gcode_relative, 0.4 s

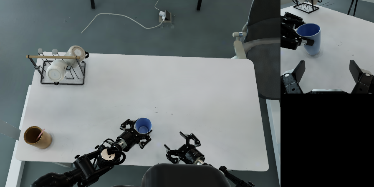R 300 -79 126, 66 56 -50, 65 -76 0, 87. L 366 47 90, 66 -56 -50, 65 76 -1, 77. Camera 72 55 1209, 38 2 -93, 4 -100 0

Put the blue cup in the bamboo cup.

T1 G91 G1 X0.0 Y0.0 Z0.0 A0.0 B0.0 C0.0 S88.0
T2 G91 G1 X22.4 Y59.3 Z69.5 A0.0 B0.4 C9.2 S36.9
